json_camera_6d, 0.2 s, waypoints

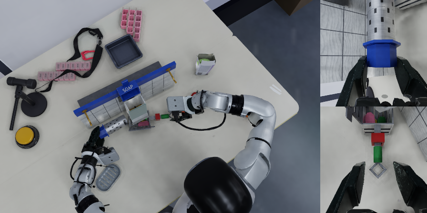R 41 25 1118, -63 30 72, -12 -95 29, 41. L -208 89 1081, 18 -79 59, 19 62 76, 37. Camera 1139, 0 -29 -96
{"right": {"position": [0.041, 0.025, 1.118], "rotation": [-0.768, -0.092, -0.634, -0.123, -0.950, 0.287], "gripper": 0.041}, "left": {"position": [-0.208, 0.089, 1.081], "rotation": [0.966, 0.026, -0.259, 0.188, 0.617, 0.764], "gripper": 0.037}}

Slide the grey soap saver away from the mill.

{"right": {"position": [0.028, 0.032, 1.129], "rotation": [-0.763, -0.092, -0.640, -0.126, -0.949, 0.288], "gripper": 0.040}, "left": {"position": [-0.209, 0.089, 1.081], "rotation": [0.966, 0.026, -0.259, 0.188, 0.617, 0.764], "gripper": 0.000}}
